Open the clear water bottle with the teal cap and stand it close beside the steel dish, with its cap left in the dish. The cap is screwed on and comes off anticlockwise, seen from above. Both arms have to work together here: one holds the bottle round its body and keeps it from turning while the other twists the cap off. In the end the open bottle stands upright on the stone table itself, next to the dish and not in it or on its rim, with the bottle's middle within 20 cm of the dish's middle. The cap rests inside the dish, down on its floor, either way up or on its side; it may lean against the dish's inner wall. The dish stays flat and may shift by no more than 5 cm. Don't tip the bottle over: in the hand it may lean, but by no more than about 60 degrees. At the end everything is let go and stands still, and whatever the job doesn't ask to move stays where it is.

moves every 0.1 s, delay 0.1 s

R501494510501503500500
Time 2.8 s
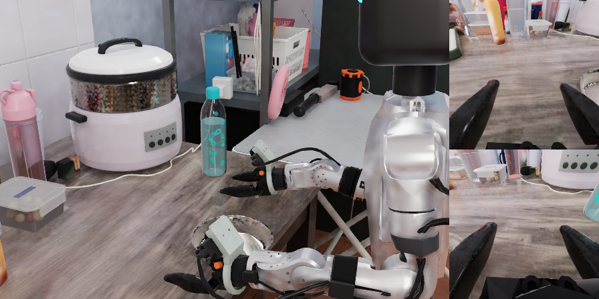C523 R501636519406523526529508595078e586625488 L482634438415523547549503587078e565619404

R503487519501507500500
R505476536503512500500
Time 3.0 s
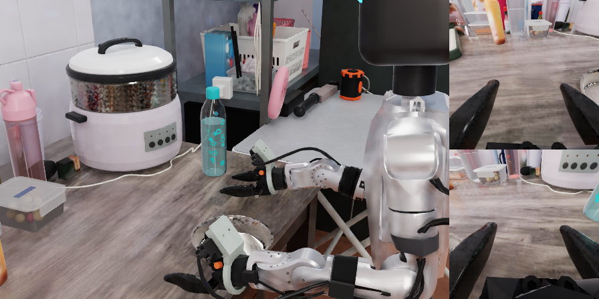C523 R501635519407523528530508595078e586625489 L482634438415523547549503587078e565619404

R507468549504517500500
R509464555504519501500
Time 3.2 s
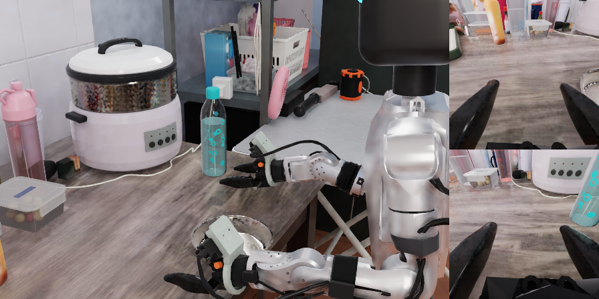C523 R502631526409522535537505593078e584625490 L482634438415523547549503587078e565619404

R510465556503519500500
R511466556503519500500
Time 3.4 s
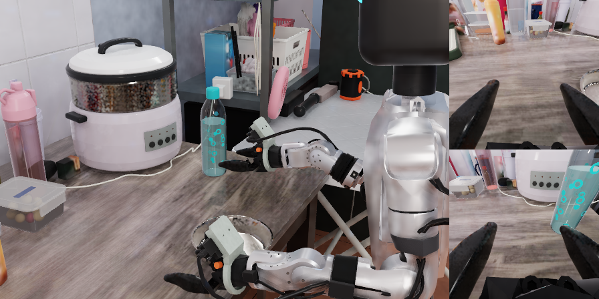C523 R503624535413520546547503588078e581624493 L482634438415523547549503587078e565619404

R511466556502520500500
R510473547502517500500
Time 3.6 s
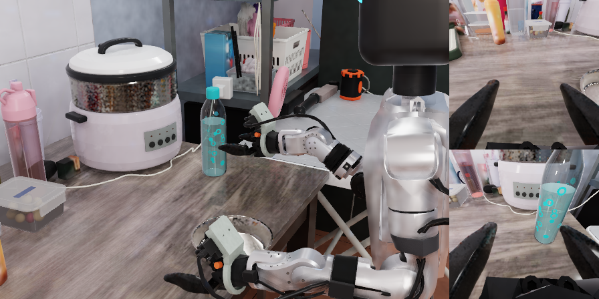C523 R504617545419518556557502582078e577622497 L482634438415523547549503587078e565619404

R509482538501513499500
R507492522501508498500
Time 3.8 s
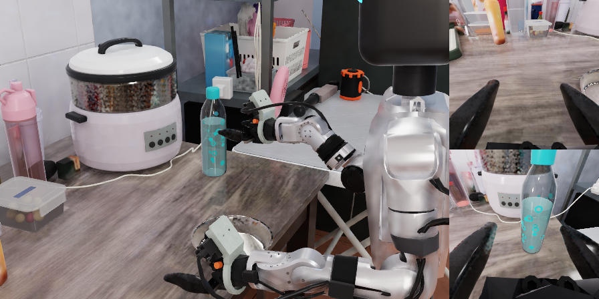C523 R505612552424517563564501577078e573620500 L482634438415523547549503587078e565619404

R504496511500504499500
R502498505
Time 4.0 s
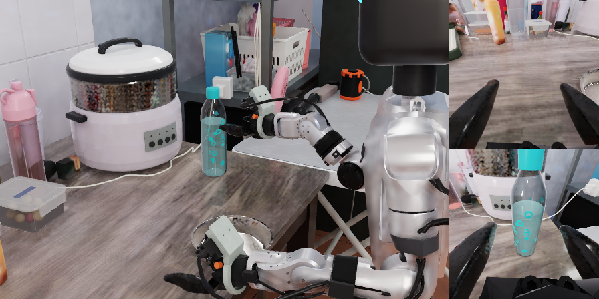C523 R506611555427518565567501575078e572619501 L482634438415523547549503587078e565619404

R502497504
R501497504
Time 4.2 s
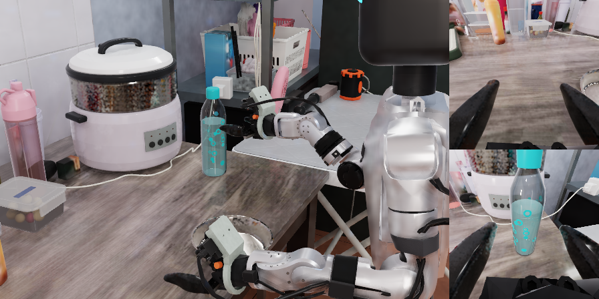C523 R506611556427518566567501574078e572619501 L482634438415523547549503587078e565619404

R501497504
R501498503
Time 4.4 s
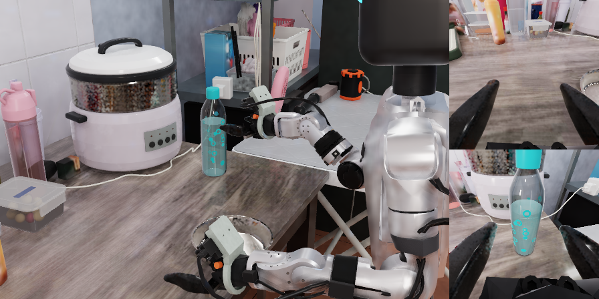C523 R506611556427518566567501574078e572619501 L482634438415523547549503587078e565619404

R501498502
hold
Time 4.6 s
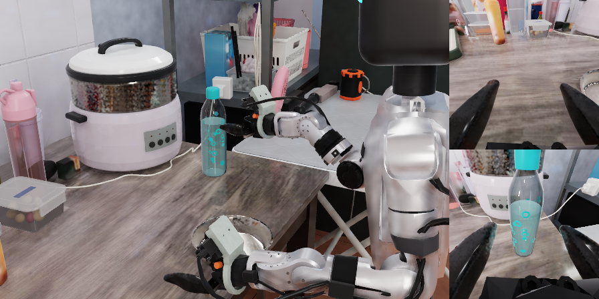C523 R506611556427518566567501574078e572619502 L482634438415523547549503587078e565619404

hold
hold
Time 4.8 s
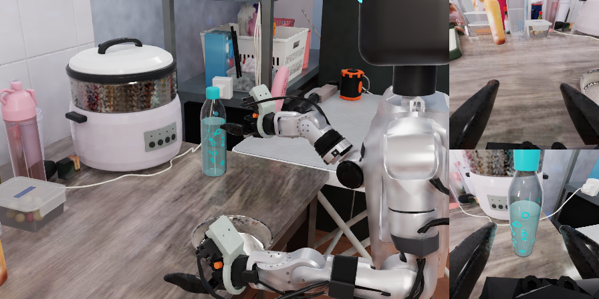C523 R506611556427518566568501574078e572619502 L482634438415523547549503587078e565619404

hold
R493500504
R487501509
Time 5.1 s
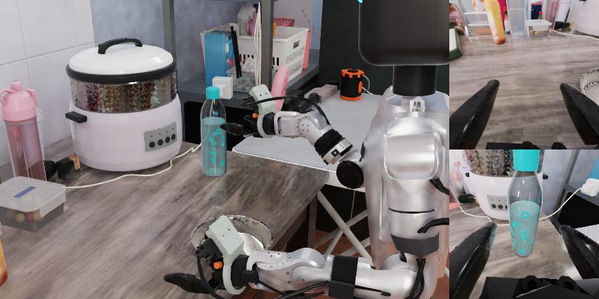C523 R506611557428518567568501574078e571619502 L482634438415523547549503587078e565619404

R477503517 L500497502498502502476
R471506521500498499500 L500494504495504504476
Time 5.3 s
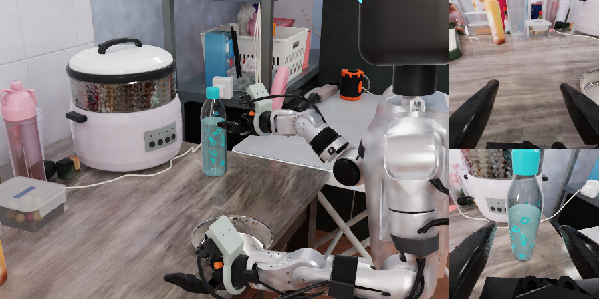C523 R503610559428517567569501573078e569617503 L482634438415523547549503587073e565619404

R478507514 L501494504495504504486
R481509513 L501489507492507507500
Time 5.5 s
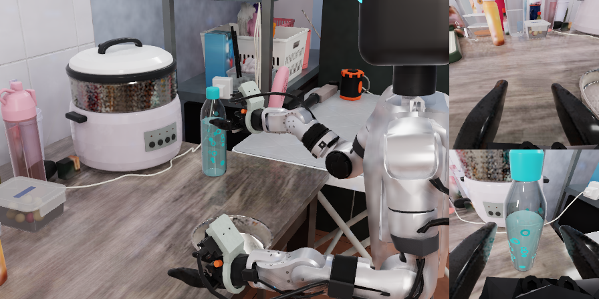C523 R499610563428517567568501573078e566614506 L482634438415523548550506586055e565619404

R480506514 L501485510489510510500
R481504514 L501482511486512513500
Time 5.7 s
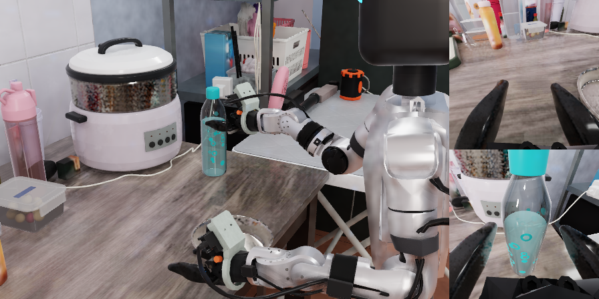C523 R496611566428518567568501573078e563612507 L482632439417522551554512584054e564618402

R486507510 L501481513486513513500
R492504504500499500470 L501481512486512513500
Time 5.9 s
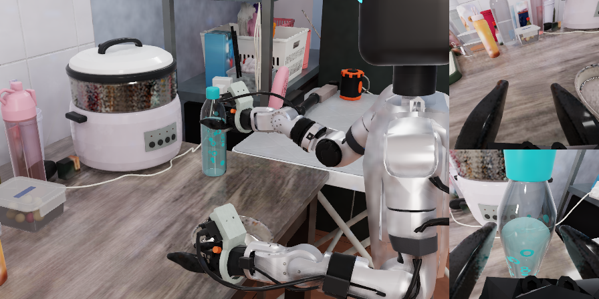C523 R493612568428518567568501573078e561609509 L482629441419520555559523578054e562617400

R495501500500499500470 L501481512486512513500
R500494497501500500482 L502481512485512513500
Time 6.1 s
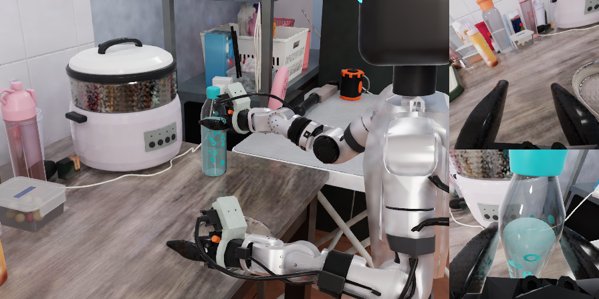C523 R491613569427518566567501574067e560608509 L482625444422519560562533571054e560617399

R502488495500500500482 L501481512485512513500
R505477492501499500482 L501481511485512513500
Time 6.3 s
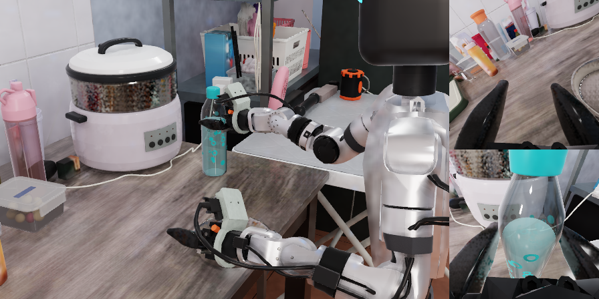C523 R492613569428519566568500574067e560608509 L483622446426518564565544562054e558615397

R507467489 L501482510486512513500
R504466490502499503490 L501487506490508509500
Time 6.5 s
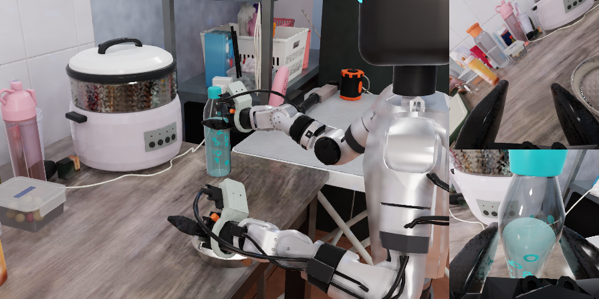C523 R494612568429523566568499573067e561609509 L483619448429519568565554553054e555614395

R501466493503499506490 L500492503494505506500
R500473496503499505490 L498495501496502504500
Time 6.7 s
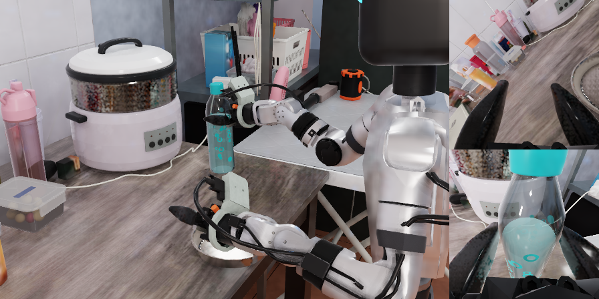C523 R495609566429524566568499574067e561609509 L483617450432519571565560546054e554613394

R499475497503499505490 L497494500496502504500
R499477499503499505490 L497496498497501502500
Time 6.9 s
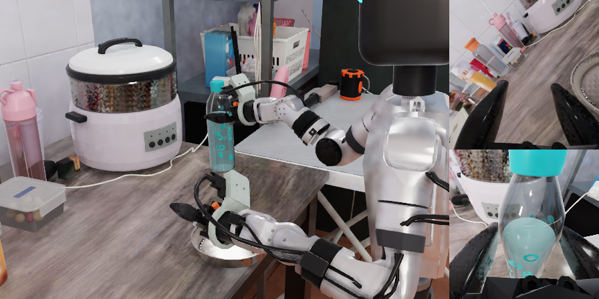C523 R495607565428524566567499574067e561609509 L483616451433519572565562544054e553613394

R498479500503500505490 L497498497
R497480501504500506490 L497498497
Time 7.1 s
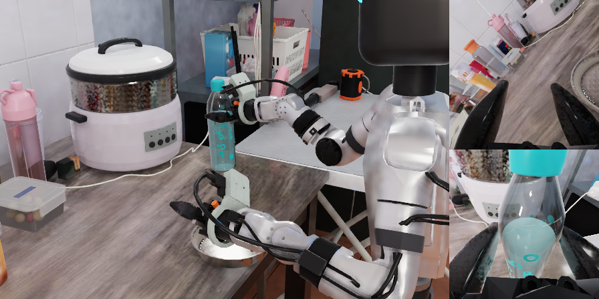C523 R496607565429525566567499574067e561609509 L483616451434520573565563542054e552612394

R497480500504500506490 L497497497
R497480500504499506490 L497497497
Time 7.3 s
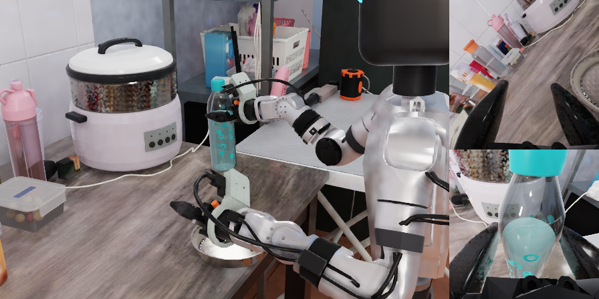C523 R496607565429525566568498574067e561609509 L484616451434520573565563542054e552612394

R497481500503499506490 L497498497
R497484500503499505490 L497498497
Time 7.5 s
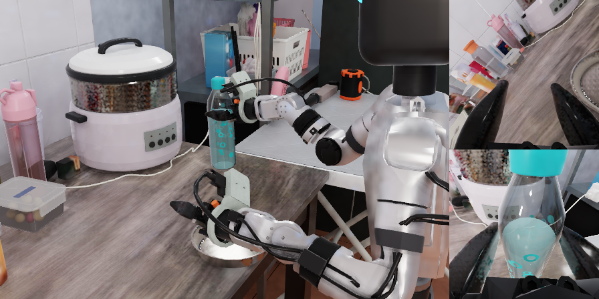C523 R496605565429523566568499574067e561609509 L484616451434520573565564541054e552612394

R498489500502500504490 L497499497
R499494500 L498499497
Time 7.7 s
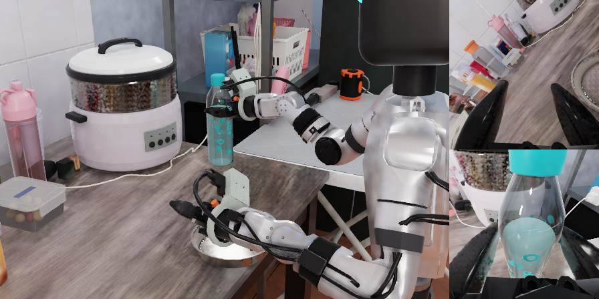C523 R495603565428520566568500574067e561609509 L483615451434519573565564542054e552612393

R499498500 L499500498
hold
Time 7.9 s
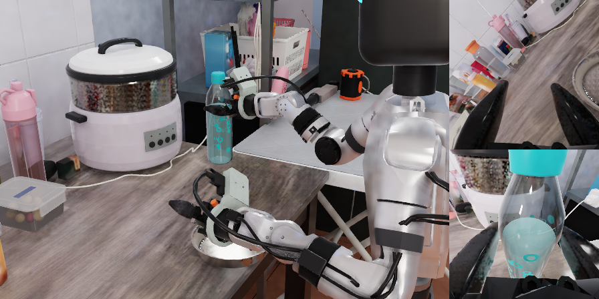C523 R495602565428519566568500574067e561608509 L483615450434519572564564542054e552612393

hold
hold
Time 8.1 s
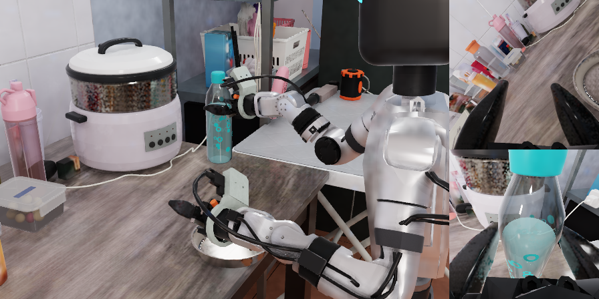C523 R495602565427518566567500574067e561608509 L483615450434519572564564542054e552612393

hold
R498501493502497499490 L500499502497502502500
R496502486505494498490 L500497504495504504500
R492502474509489498490 L501494507491507508500
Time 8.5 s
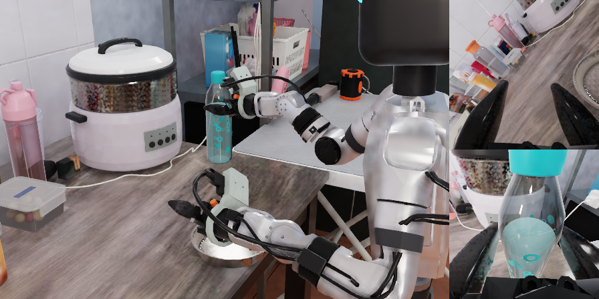C523 R495602565427518566567499574067e561609509 L483615450434520572564566540054e552612393

R489502465512485497490 L503493511489510510500
R488501461513483497490 L503492513487512511500
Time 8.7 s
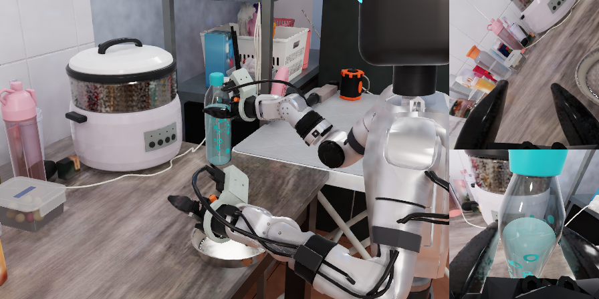C523 R494602560423516561561494579067e563610509 L482613451436521574562571534054e550611392

R488501460514483497490 L503493513487513511500
R489501462515484498490 L503493512487512511500
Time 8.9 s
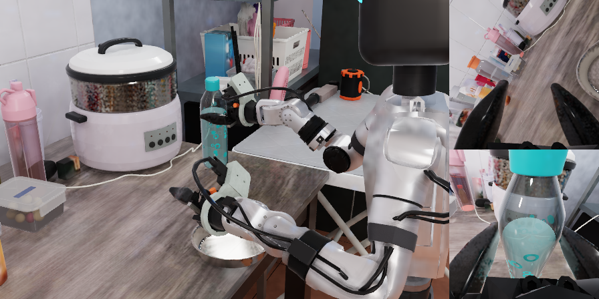C523 R491603553416513553552488585067e565612508 L483611453440522577559577523054e547609392

R491501464515485498490 L503494511487512511500
R491501464515485498490 L503493511487512512500
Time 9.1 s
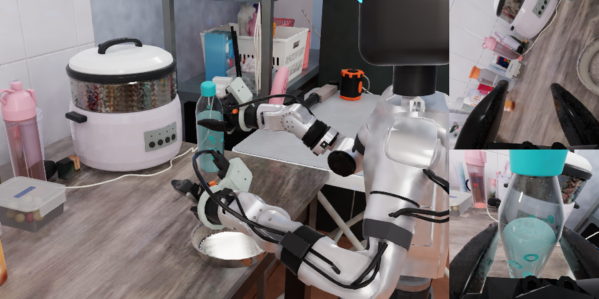C523 R489603546411509545542480588067e568614508 L483610455444524579555583513054e544607391

R491502464515485497490 L502493511486512512500
R491504464514485497490 L502493511486512511500
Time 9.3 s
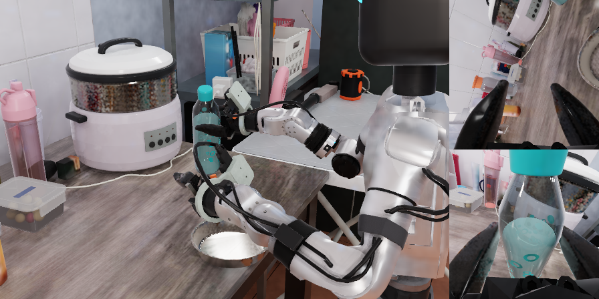C523 R487603539407507536533472590067e569614508 L483608457448527581549587502054e541605391

R492505465514485497490 L502493511486511511500
R492507465514486497490 L502494510487511511500
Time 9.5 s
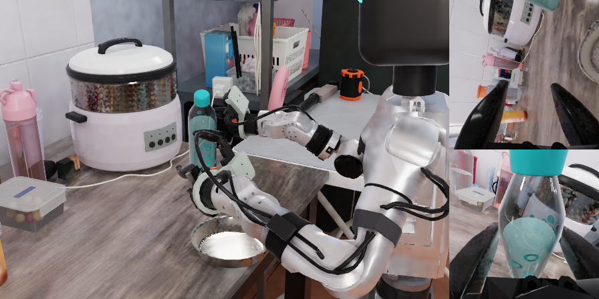C523 R485603532404506527523465591067e570615508 L484606459453530583542590491054e538603391

R492507466514486498490 L501494510487511511500
R493508469513487498490 L500493510487511511500
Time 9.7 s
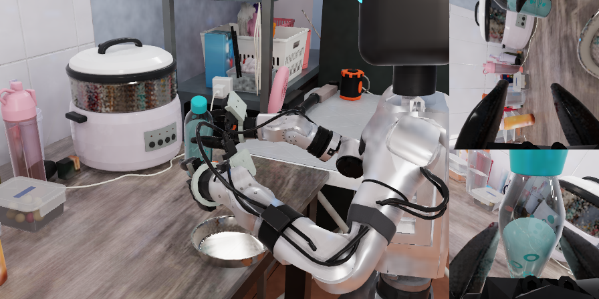C523 R483604525402505517513457589067e571614509 L484605461456534583535592481054e536600391

R493509471512488498490 L501493510486512511500
R494511475511490497490 L501493509486511511500
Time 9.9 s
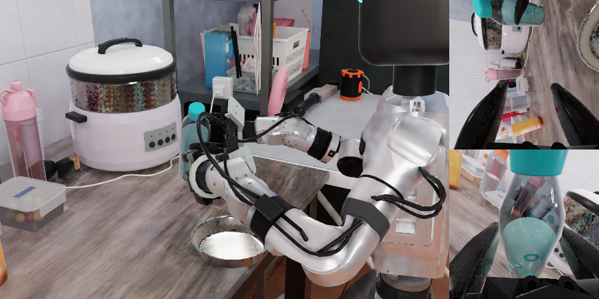C523 R482605518400505507504450586067e571614509 L484603464460537584526592471054e533598392

R493509476511490498490 L500493509486511511500
R493506478511490499490 L500493509487511511500
